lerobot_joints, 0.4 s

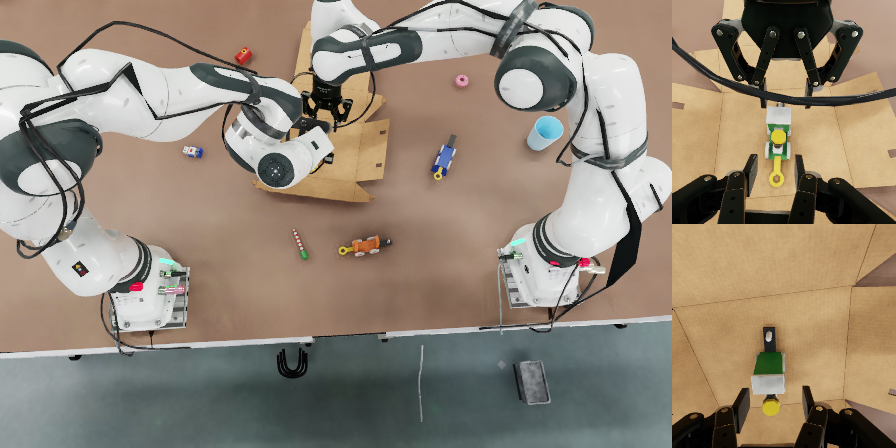R joints 33 41 21 -89 6 120 63, 371 26 93, -34 9 -94, -29 -96 1, 55. L joints -53 10 -10 -140 81 155 -120, 286 61 119, 55 -17 -82, -30 -96 0, 41. Camera -255 16 1139, 31 0 -95, -6 -100 -1
{"right_j1.pos": 32.8, "right_j2.pos": 41.5, "right_j3.pos": 20.5, "right_j4.pos": -89.5, "right_j5.pos": 6.5, "right_j6.pos": 120.1, "right_j7.pos": 63.4, "right_grip.pos": 62, "left_j1.pos": -53.4, "left_j2.pos": 9.9, "left_j3.pos": -9.6, "left_j4.pos": -139.7, "left_j5.pos": 81.2, "left_j6.pos": 154.7, "left_j7.pos": -119.9, "left_grip.pos": 46}

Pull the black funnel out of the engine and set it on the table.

{"right_j1.pos": 33.8, "right_j2.pos": 44.4, "right_j3.pos": 20.3, "right_j4.pos": -88.5, "right_j5.pos": 6.1, "right_j6.pos": 122.9, "right_j7.pos": 63.4, "right_grip.pos": 63, "left_j1.pos": -53.4, "left_j2.pos": 9.9, "left_j3.pos": -9.6, "left_j4.pos": -139.7, "left_j5.pos": 81.2, "left_j6.pos": 154.7, "left_j7.pos": -119.9, "left_grip.pos": 45}
